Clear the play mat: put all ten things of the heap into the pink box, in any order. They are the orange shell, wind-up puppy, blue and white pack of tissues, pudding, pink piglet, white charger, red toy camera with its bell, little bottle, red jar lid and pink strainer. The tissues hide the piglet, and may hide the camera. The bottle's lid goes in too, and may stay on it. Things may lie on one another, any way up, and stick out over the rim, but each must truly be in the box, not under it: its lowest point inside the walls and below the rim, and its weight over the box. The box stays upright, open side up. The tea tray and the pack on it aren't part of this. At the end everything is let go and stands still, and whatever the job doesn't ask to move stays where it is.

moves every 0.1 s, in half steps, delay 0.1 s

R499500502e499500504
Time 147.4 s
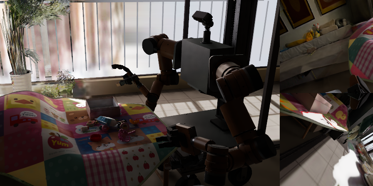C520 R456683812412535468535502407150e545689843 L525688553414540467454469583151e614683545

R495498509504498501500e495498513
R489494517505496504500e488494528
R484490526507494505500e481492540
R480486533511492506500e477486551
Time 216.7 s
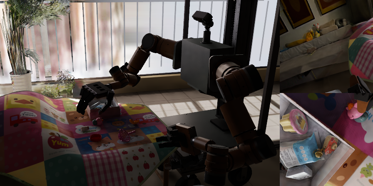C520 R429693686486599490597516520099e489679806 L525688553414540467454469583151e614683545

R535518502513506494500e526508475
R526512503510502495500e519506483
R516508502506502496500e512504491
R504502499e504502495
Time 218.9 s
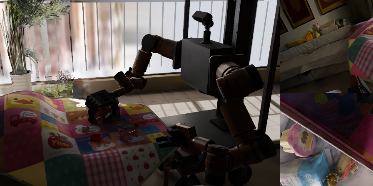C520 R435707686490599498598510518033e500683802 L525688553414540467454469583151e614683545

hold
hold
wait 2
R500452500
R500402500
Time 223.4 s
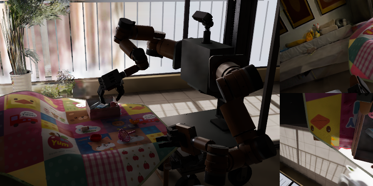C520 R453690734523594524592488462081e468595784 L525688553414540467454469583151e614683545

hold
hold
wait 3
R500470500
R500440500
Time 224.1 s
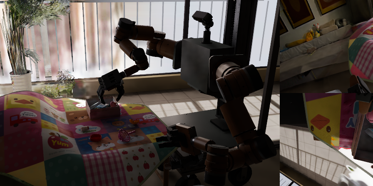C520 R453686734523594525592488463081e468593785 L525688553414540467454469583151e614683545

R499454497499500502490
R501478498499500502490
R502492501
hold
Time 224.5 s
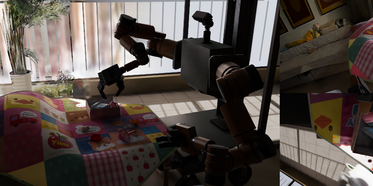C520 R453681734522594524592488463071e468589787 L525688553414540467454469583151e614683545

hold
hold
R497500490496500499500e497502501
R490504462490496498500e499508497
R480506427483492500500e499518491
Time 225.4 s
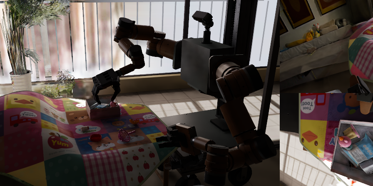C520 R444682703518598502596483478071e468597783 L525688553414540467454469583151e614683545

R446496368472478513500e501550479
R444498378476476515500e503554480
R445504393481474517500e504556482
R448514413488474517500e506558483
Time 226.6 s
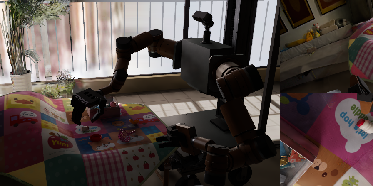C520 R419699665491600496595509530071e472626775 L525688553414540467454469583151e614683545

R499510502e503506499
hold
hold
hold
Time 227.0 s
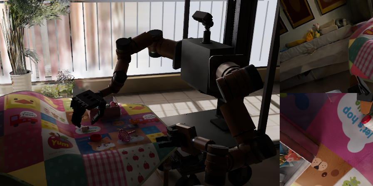C520 R419701665491600497595510530071e473628775 L525688553414540467454469583151e614683545

hold
R500512500
R500524500
R500530500
R500528500
R502524501
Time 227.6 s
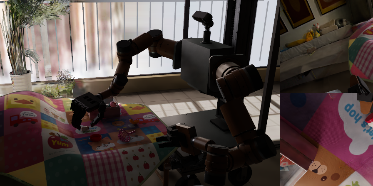C520 R418706665491600497595510530071e475631774 L525688553414540467454469583151e614683545

R502520501
R502518501
R502510501499500504492
R499502502499500508492
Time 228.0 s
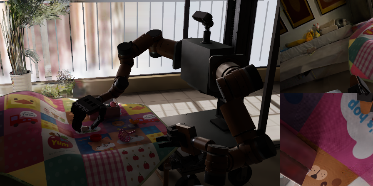C520 R418709665489599496595512530062e477635773 L525688553414540467454469583151e614683545

R501502503499500508492
R501504503498500506492
R501504503498498506491
R501504503497498508493
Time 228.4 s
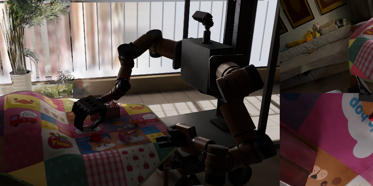C520 R418709665485599495594516530047e478637773 L525688553414540467454469583151e614683545

R499504504498500506491
R501504503499500504493
R499500502499500502473
R500500500502500501476
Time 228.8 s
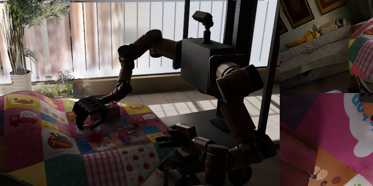C520 R419710666482598493593520530016e478638773 L525688553414540467454469583151e614683545

hold
Re497508508
Re497508508
hold
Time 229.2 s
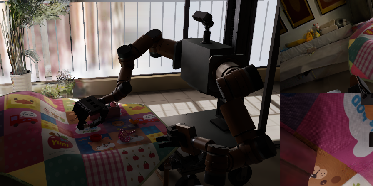C520 R419710666481598494593519530013e478639774 L525688553414540467454469583151e614683545

hold
hold
R500470500
R500440500
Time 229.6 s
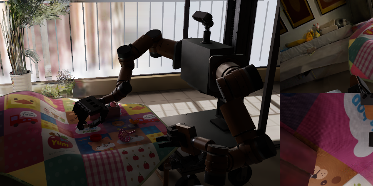C520 R419707666481598495593519530013e475635776 L525688553414540467454469583151e614683545

R505416523
R513406547
R518414568
R522426580
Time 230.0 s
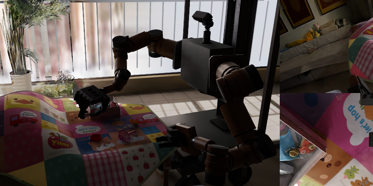C520 R422690675482598494593519530013e464621787 L525688553414540467454469583151e614683545

R524432587
R524434587
R513462547
R501486509
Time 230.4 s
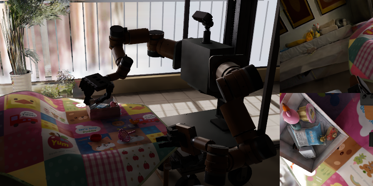C520 R426679691481598494593519530013e457609800 L525688553414540467454469583151e614683545

R501496498
R501496496
R503496497
R503496499
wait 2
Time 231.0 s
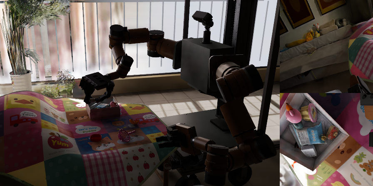C520 R426678691481598494593520530013e457608801 L525688553414540467454469583151e614683545

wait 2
R497506508498502499500e499504504
R492520527494504500500e496516511
R492536550487506500500e493526521
R501546568484506498500e490534526
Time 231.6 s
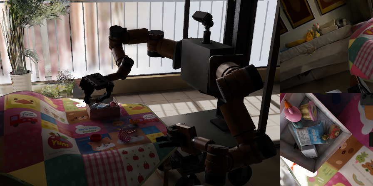C520 R425683698482597487594521525013e456612805 L525688553414540467454469583151e614683545

R515544576480502497500e490538533
R529534574476498496500e492538535
R538524567477496494500e495534532
R539514552479494493500e497526526
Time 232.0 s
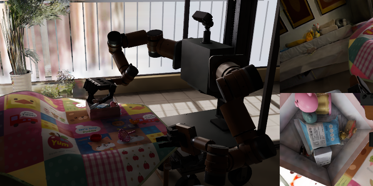C520 R432688712486594468595522523013e455619810 L525688553414540467454469583151e614683545

R527508531488496493500e498514516
R510506514e500504506
hold
hold
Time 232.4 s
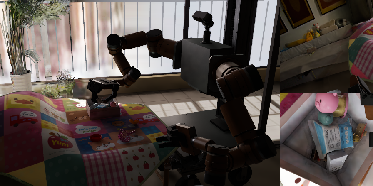C520 R434689715488593465595521523013e454622812 L525688553414540467454469583151e614683545

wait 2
R500512500
R500524500
R500522500
R500510500500500500540
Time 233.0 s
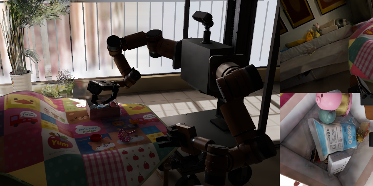C520 R434692715488593465595521523013e455623812 L525688553414540467454469583151e614683545

R500502500500500500540
R500500500500500500515
R500500500
hold
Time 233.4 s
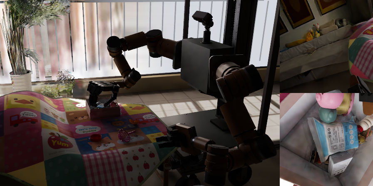C520 R434693715488593465595521523053e455624812 L525688553414540467454469583151e614683545

hold
hold
R500452500
R500402500
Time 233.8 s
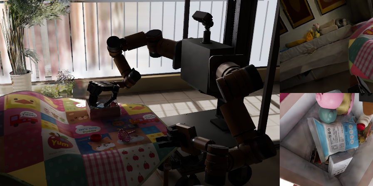C520 R434686716489593466595520523053e454619812 L525688553414540467454469583151e614683545

R499426497499500502540
R499468497499500502540e501466492
R500492500500500500540e502482488
R503498499500498500540
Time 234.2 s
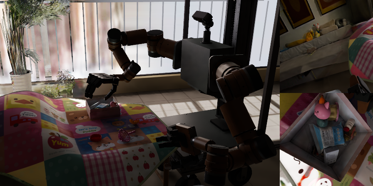C520 R434679715488593465595521523111e454612813 L525688553414540467454469583151e614683545

R500500500500500500527
R499500502500500500509
hold
hold
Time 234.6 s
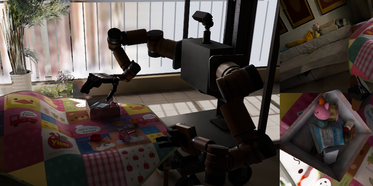C520 R434679715488593465595521523138e454612813 L525688553414540467454469583151e614683545

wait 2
R498500493e501502498
R493502478503502503500e502508490
R489504460505504504500e504516478
R487506442507506505500e507522469
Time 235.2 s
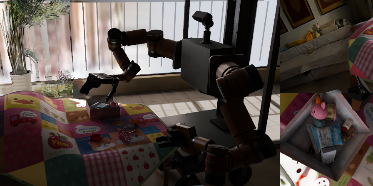C520 R432680709485594469595523522137e455614809 L525688553414540467454469583151e614683545

R484508426509506505500e510530461
R484508415511508504500e514536454
R486508410512510502500e519540447
R492510404512508496500e523542442
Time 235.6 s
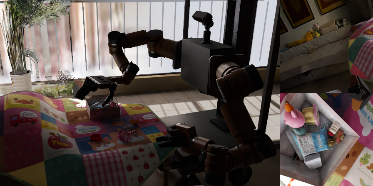C520 R429682693480595478595524519137e458621801 L525688553414540467454469583151e614683545

R498514406513508492500e527544442
R505518408515508488500e534544440
R516524414514504484500e539544440
R525526420512502479500e541542445
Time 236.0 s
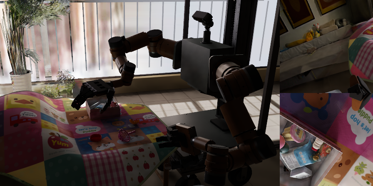C520 R430687672488599492598513517137e466631787 L525688553414540467454469583151e614683545

R533532427511500476500e544540443
R541536434510498474500e546534449
R544536442508496473500e545530452
R547534447505496474500e543526458
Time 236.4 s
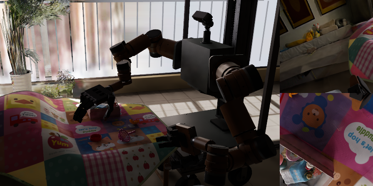C520 R437693660505600500598496519137e473637778 L525688553414540467454469583151e614683545

R548534456502496477500e541522464
R545530463501494479500e534518472
R537524473502494484500e527514478
R528518480498498487500e521510484
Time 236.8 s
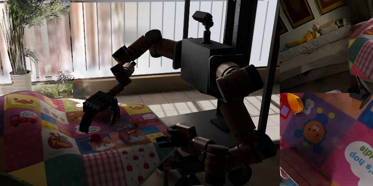C520 R447700651520598502595480523137e481641771 L525688553414540467454469583151e614683545

R517510489499500491500e512504490
R506504496e506500496
hold
hold
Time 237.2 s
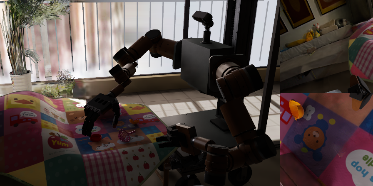C520 R448701650523597502595477523137e483642769 L525688553414540467454469583151e614683545

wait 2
R500512500
R500524500
R502528501
R502528501
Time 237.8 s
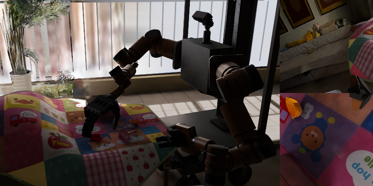C520 R448705650523597502595478523137e484643769 L525688553414540467454469583151e614683545

R500526500
R500520500
R502516501
R502506501499500504490
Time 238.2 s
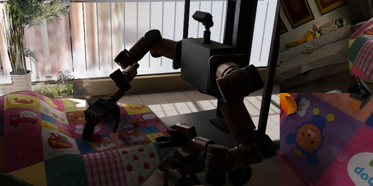C520 R448709650522597501595478523133e486646768 L525688553414540467454469583151e614683545

R500498500497500508490
R500498500496500511490
R501500503496500511491
R503502503497500509489
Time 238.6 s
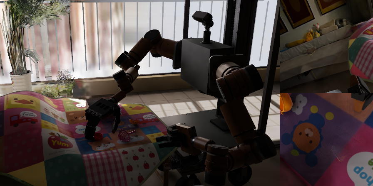C520 R448709650516599499596485523117e487649770 L525688553414540467454469583151e614683545

R502502501497500509490
R502502501497500509490
R502502501497500509491
R502502501496500511490
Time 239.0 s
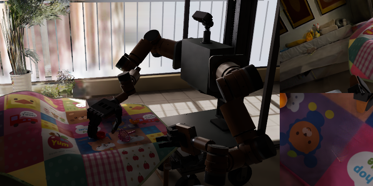C520 R448709651507600495597494524091e490654771 L525688553414540467454469583151e614683545

R504502501494500511490
R504504501495500509490
R502504501497500509491
R502502501497500509490
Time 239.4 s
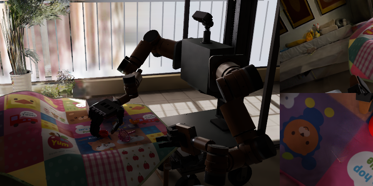C520 R448709651500600492597502523076e492658772 L525688553414540467454469583151e614683545

R504502501497500509490
R504504501497500508490
R502504501499498504490
R500502500499500502481
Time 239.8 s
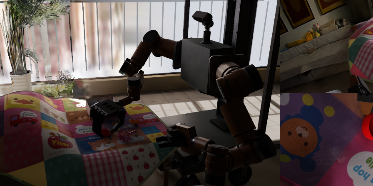C520 R449709651495599489597507524052e495660773 L525688553414540467454469583151e614683545

R500500500500500500483
R502500501500500500493
hold
hold
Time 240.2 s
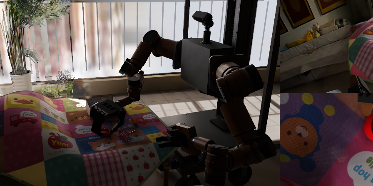C520 R449709651495599489597508523040e494660773 L525688553414540467454469583151e614683545

hold
hold
R500452500
R500402500
R498434499
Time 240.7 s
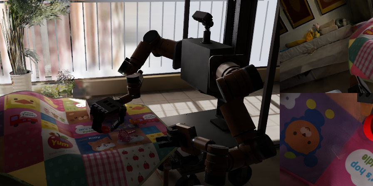C520 R449698651495599490597507523039e491659774 L525688553414540467454469583151e614683545

R498482499
hold
hold
hold
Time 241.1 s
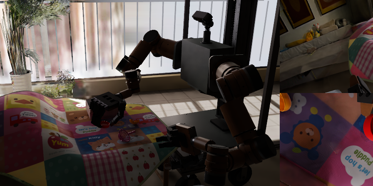C520 R449697651495599489597507524039e488657775 L525688553414540467454469583151e614683545

R497498501e496496501
R494490504499500502500e488494504
R490482509495500507500e479490512
R486474514493498508500e467486520
R481470523493498512500e459480526
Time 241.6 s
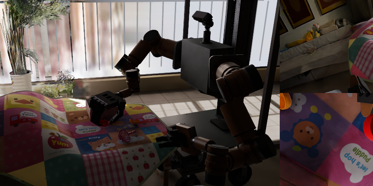C520 R447694653492599486596512524039e484655778 L525688553414540467454469583151e614683545

R478470530491498512500e453474530
R479470539491496514500e448468537
R477474551491496514500e445460542
R476480561491496512500e444454548
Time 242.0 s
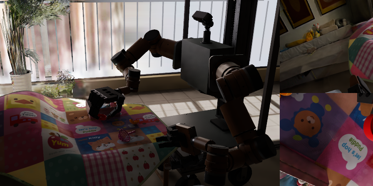C520 R443687661484596478595522524039e473648786 L525688553414540467454469583151e614683545

R474486573492496510500e445450552
R471494585493494508500e445444557
R469500597494494506500e450440561
R467502609495496502500e456438563
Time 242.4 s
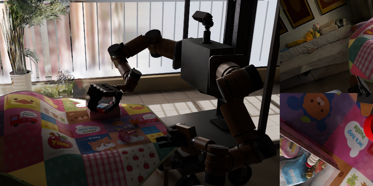C520 R437686682480593470592528527039e461635799 L525688553414540467454469583151e614683545

R466504617496498499500e462436565
R465504621497500497500e469438563
R469504623497500497500e476440561
R472502620498502495500e482444557
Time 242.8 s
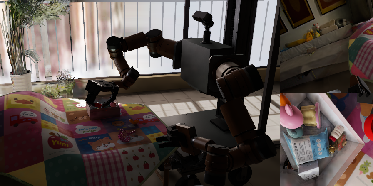C520 R432686704483593467593526526039e455625810 L525688553414540467454469583151e614683545

R474500612498502493500e487448553
R479496601498504493500e492454546
R483496583499504496500e495464537
R488496562499502496500e498474529
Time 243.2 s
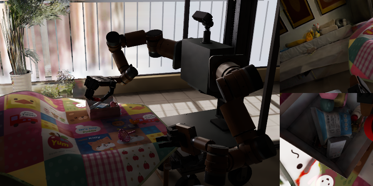C520 R428686725487593465595522524039e453616820 L525688553414540467454469583151e614683545

R492498535e498484516
R495498515e500494506
R499500504
hold
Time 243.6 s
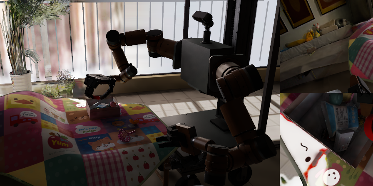C520 R427685729488593465595521524039e453614822 L525688553414540467454469583151e614683545

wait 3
R497512501
R497524501
R500528500
R502522501
